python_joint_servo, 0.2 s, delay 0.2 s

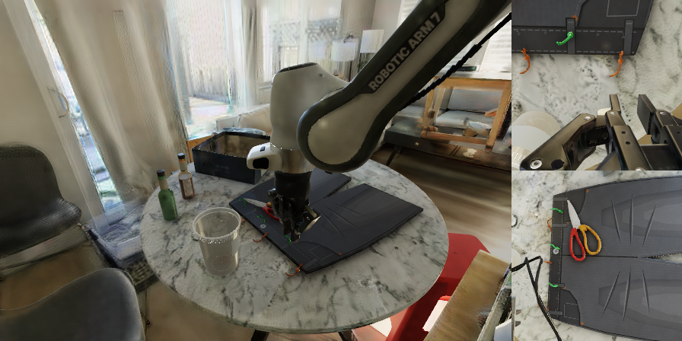R joints 3 -1 22 -144 0 144 -64, 415 198 136, 0 -1 -100, -100 2 0, 24. Camera 112 516 515, 72 -53 -45, -61 -79 -3
arm.servo_j([0.056, -0.012, 0.391, -2.518, -0.006, 2.509, -1.110])
arm.gripper.move(0.024)

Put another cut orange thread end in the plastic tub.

arm.servo_j([0.055, 0.146, 0.359, -2.579, -0.126, 2.716, -1.024])
